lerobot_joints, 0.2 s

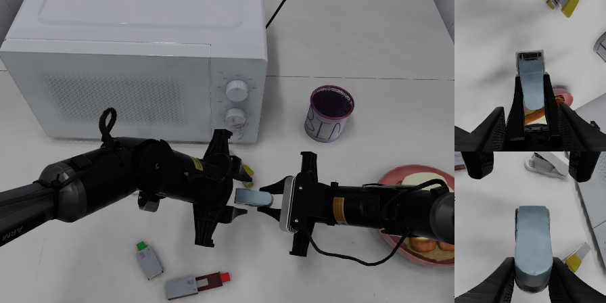R joints 17 98 -39 -77 -35 13, 313 -74 106, 35 72 -60, 92 -13 38, 27. L joints -43 100 -66 -32 30 -91, 292 -23 166, 26 -56 -79, 90 -15 40, 43. Camera 5 6 708, 56 -1 -83, 1 -100 2
{"right_j1.pos": 17.5, "right_j2.pos": 98.0, "right_j3.pos": -39.0, "right_j4.pos": -76.9, "right_j5.pos": -34.9, "right_j6.pos": 12.9, "right_grip.pos": 27, "left_j1.pos": -42.7, "left_j2.pos": 99.9, "left_j3.pos": -66.0, "left_j4.pos": -31.7, "left_j5.pos": 30.0, "left_j6.pos": -91.0, "left_grip.pos": 43}

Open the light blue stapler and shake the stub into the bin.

{"right_j1.pos": 17.6, "right_j2.pos": 97.9, "right_j3.pos": -39.1, "right_j4.pos": -76.5, "right_j5.pos": -34.9, "right_j6.pos": 12.7, "right_grip.pos": 14, "left_j1.pos": -43.0, "left_j2.pos": 100.7, "left_j3.pos": -66.9, "left_j4.pos": -32.4, "left_j5.pos": 29.7, "left_j6.pos": -91.7, "left_grip.pos": 44}
